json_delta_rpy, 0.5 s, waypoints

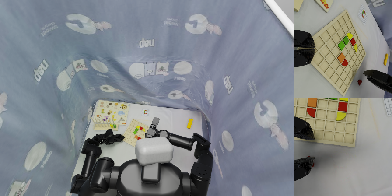R 361 2 49, 12 -3 -99, -27 -96 0, 38. L 367 239 14, 34 -72 -61, -91 -42 -1, 0. Camera -95 15 1438, 52 3 -85, 8 -100 1

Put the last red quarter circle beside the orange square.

{"right": {"position": {"x": -32.0, "y": -23.5, "z": -12.6}, "rotation": {"roll": -1.3, "pitch": -4.3, "yaw": -20.7}, "grip": 0.42}, "left": {"position": {"x": -2.0, "y": 2.0, "z": -4.9}, "rotation": {"roll": 0.3, "pitch": 0.7, "yaw": 0.4}, "grip": 0.01}}
